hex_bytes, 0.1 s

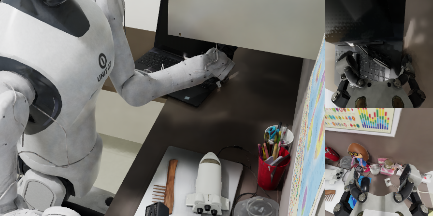R 50 691 368, 96 25 -8, -9 -1 -100, 120. L 206 935 1366, 6 64 77, 78 45 -43, 120. Camera 967, 0 64 77, 100 0 0

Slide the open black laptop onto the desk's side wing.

8008008008008008000007FA7CD82681B7F17FA001
